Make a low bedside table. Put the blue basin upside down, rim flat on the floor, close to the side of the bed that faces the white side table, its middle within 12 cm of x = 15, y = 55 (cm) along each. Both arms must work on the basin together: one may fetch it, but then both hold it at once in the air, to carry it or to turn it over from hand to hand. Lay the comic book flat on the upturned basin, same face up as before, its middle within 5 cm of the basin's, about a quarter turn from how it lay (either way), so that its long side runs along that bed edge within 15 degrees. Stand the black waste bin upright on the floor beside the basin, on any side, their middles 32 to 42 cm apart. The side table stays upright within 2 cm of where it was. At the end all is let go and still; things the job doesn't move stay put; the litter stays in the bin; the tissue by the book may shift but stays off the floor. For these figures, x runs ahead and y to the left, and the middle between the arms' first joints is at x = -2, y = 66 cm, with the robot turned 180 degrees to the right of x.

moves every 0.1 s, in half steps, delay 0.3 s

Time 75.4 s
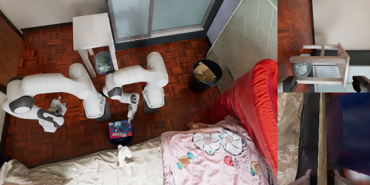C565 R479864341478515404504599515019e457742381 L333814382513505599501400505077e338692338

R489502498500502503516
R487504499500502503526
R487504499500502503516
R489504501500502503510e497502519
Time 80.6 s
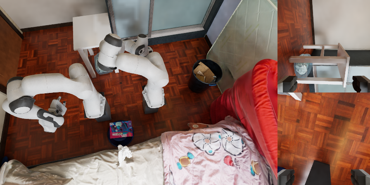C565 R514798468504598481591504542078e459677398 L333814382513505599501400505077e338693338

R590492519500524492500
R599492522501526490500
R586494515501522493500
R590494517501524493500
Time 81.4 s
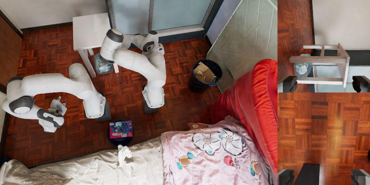C565 R537795476508598484597495522078e459683415 L333814382513505599501400505077e338693338

R591496515498524493500
R600494515498528493500
R585496510498524493500
R590498508500524494500
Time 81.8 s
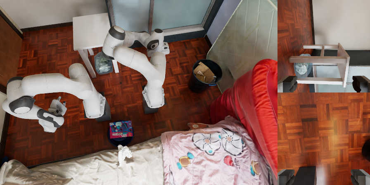C565 R549794480510598485599492512078e461686424 L333814382513505599501400505077e338693338

R594502509500524494500
R602502509500526494500
R584502506500522494500
R589506502500524494500
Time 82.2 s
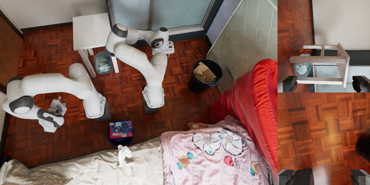C565 R561793483512598486599488502078e465690434 L333814382513505599501400505077e338693338

R592508502500524494500
R601512502501526493500
R585512498500522494500
R589516497500522494493
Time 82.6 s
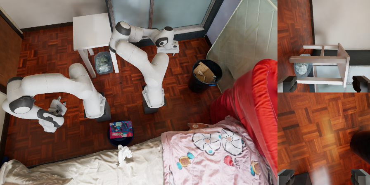C565 R572793486514598486599485493078e470694443 L333814382513505599501400505077e338693338

R592522497500524494493
R600526496501526493500
R582524493501520496500
R587528493503520494500
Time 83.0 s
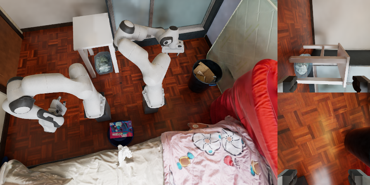C565 R584794488515598485597482484069e476698451 L333814382513505599501400505077e338693338

R592532491505522494500
R600534493507524493500
R586530491505520494500
R592532494507520493494e572530546
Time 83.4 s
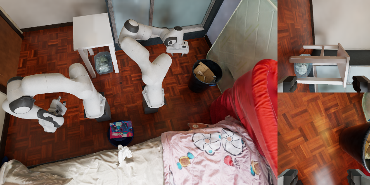C565 R595796488517597484595480476069e483702458 L333814382513505599501400505077e338693338

R596532495507522493494e577528546
R603534496508524491500
R586528494507520493505
R593528492507520493500
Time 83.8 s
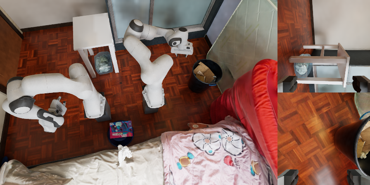C565 R606800489518597483592477469062e492707465 L333814382513505599501400505077e338693338

R596530492507522490500e584522532
R600532493507522490500e589520532
R586530491505520491500
R580524489505518494495
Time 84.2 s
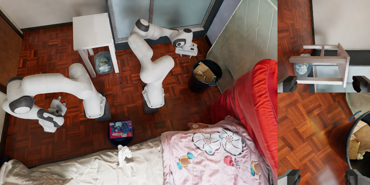C565 R618803489519597483589475461061e502710470 L333814382513505599501400505077e338693338

R573518488503516494495
R565516488501516493500e563502514
R557516487501514493500e559498513
R550514486503512494500
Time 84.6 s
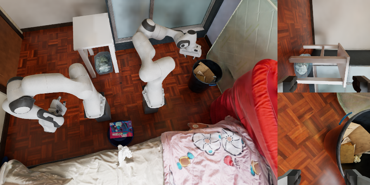C565 R629807490521597484585474454056e512712473 L333814382513505599501400505077e338693338

R543510485503512497500
R535502485501510499500
R532500486500510497500
R532502486500510497500e538482505
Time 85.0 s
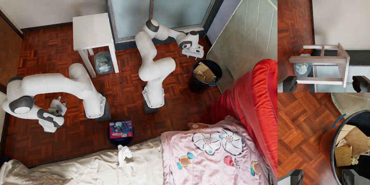C565 R635809491523596484582472450053e518713474 L333814382513505599501400505077e338693338

R533504484501510496500e541482505
R535504483503510497500
R529502483503508500500
R523496483504508501500
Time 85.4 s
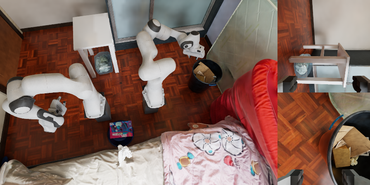C565 R638810491524596483581471449053e521713475 L333814382513505599501400505077e338693338

R518492486504508501500
R513492485503508500500
R511492485503506500500
R512492484503506500500
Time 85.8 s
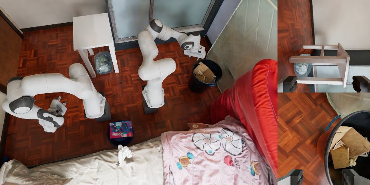C565 R640811491524595483580470448053e523714475 L333814382513505599501400505077e338693338

R511494485504506501500
R505494488503504503500
R500494494
R496494499
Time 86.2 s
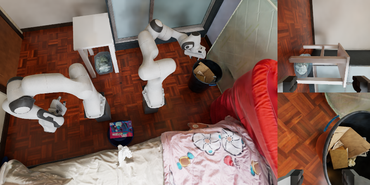C565 R641811490525595483579469447053e524713475 L333814382513505599501400505077e338693338

R492496500
R493498499
R494500495
R498502493
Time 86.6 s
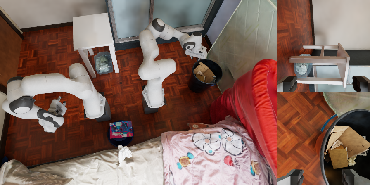C565 R642810489523596484579471445053e526711476 L333814382513505599501400505077e338693338

R500500494
hold
hold
hold
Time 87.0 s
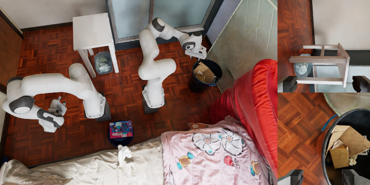C565 R642810489523596484578472445053e526710476 L333814382513505599501400505077e338693338

hold
hold
hold
hold
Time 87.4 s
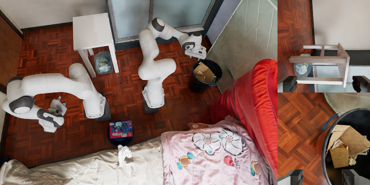C565 R641810489523596484579472446053e526710475 L333814382513505599501400505077e338693338

R510530495
R515560492
R519578488
R526600489
R535612491e568558499
R533590500e565542499
R530578503
